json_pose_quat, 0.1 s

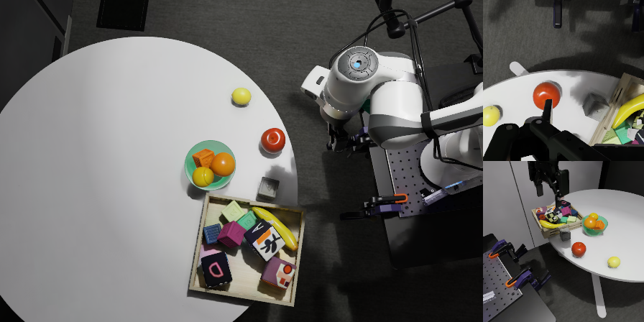R 371 -90 322, -1 5 -100, -5 100 5, 89. Camera 629 231 1488, -3 -22 -97, -99 13 0
{"arm": {"position": [0.371, -0.090, 0.322], "rotation": [0.002, 0.024, -0.999, -0.025], "gripper": 0.089}}

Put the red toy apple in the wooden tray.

{"arm": {"position": [0.399, -0.106, 0.290], "rotation": [0.001, 0.073, -0.997, -0.016]}}
